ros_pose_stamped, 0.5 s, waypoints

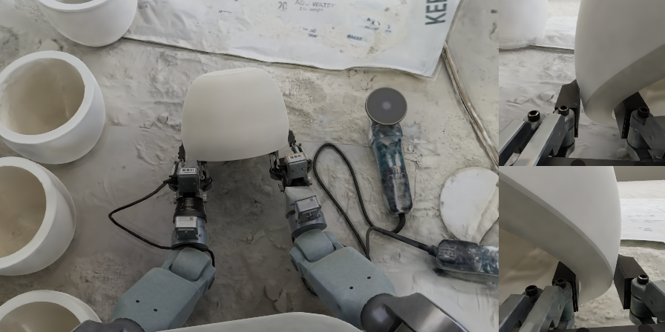R 563 -154 85, 99 9 -11, 9 -100 1, 27. L 561 40 84, 99 -10 -11, -10 -99 -1, 25. Camera 94 -23 1201, 33 -5 -94, -14 -99 0
right_pose: {position: {x: 0.5633, y: -0.1536, z: 0.0847}, orientation: {x: -0.744, y: -0.038, z: -0.667, w: 0.025}}
right_gripper: {position: 0.0267}
left_pose: {position: {x: 0.5608, y: 0.0396, z: 0.0840}, orientation: {x: 0.745, y: -0.042, z: 0.665, w: 0.030}}
left_gripper: {position: 0.0247}

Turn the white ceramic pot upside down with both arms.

right_pose: {position: {x: 0.5461, y: -0.1506, z: 0.0691}, orientation: {x: -0.755, y: -0.038, z: -0.655, w: 0.027}}
right_gripper: {position: 0.0239}
left_pose: {position: {x: 0.5480, y: 0.0434, z: 0.0708}, orientation: {x: 0.755, y: -0.038, z: 0.654, w: 0.025}}
left_gripper: {position: 0.0224}
